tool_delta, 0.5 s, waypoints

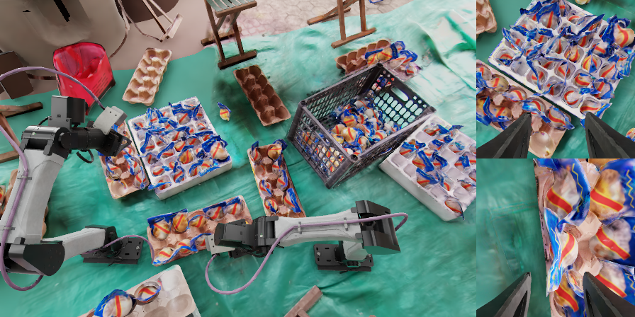R -10 856 163, -38 91 18, -25 -29 92, 45. L -344 674 425, 31 80 51, 85 0 -52, 46. Camera 966, 2 88 47, 100 -2 0

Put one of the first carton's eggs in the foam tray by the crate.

R496502544492501496499 L500500500500500500501
